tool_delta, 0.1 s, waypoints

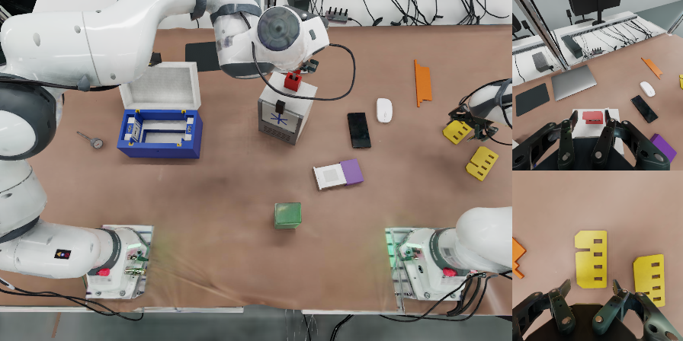R 757 901 447, 0 100 -2, 65 -1 -76, 85. L 102 621 537, 20 83 52, 91 3 -40, 56. Camera 933, -2 95 31, 100 2 0

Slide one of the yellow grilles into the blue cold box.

R505497516501501499500 L500501499500500499501
